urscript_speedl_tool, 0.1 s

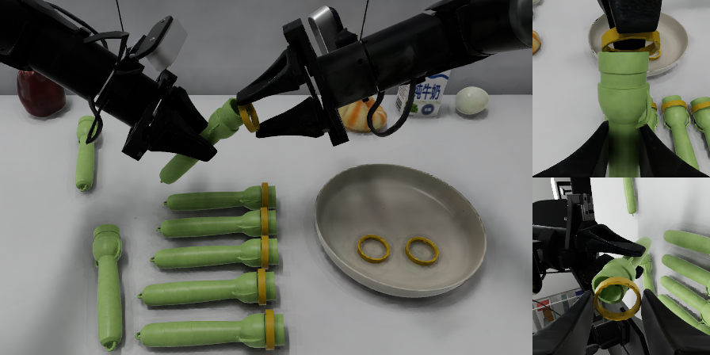R -6 262 384, -90 43 -5, 43 90 -4, 38. L -66 310 390, 79 61 -5, -5 -2 -100, 19. Camera 429, 1 68 73, 100 -1 0

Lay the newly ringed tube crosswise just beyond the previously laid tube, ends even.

speedl(in_tool([0.001, -0.014, 0.025, 0.00, 0.00, 0.00]), a=5) # right
rq_move(194) # right
speedl(in_tool([0.000, 0.000, 0.000, 0.00, 0.00, 0.00]), a=5) # left
rq_move(240) # left
